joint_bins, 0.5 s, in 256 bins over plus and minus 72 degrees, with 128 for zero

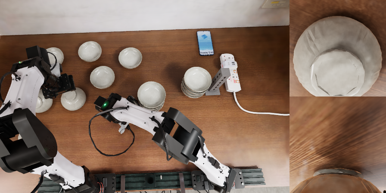R joints 57 136 105 -73 33 -69, 296 36 37, 36 -46 -81, 77 64 -3, 70. L joints 17 109 84 -56 0 0, 373 367 100, 14 4 -99, 30 -95 0, 76. Camera 66 24 793, 36 0 -93, -4 -100 -1

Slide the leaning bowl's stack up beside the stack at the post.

117 121 117 140 129 115 189 128 132 123 137 128 128 207
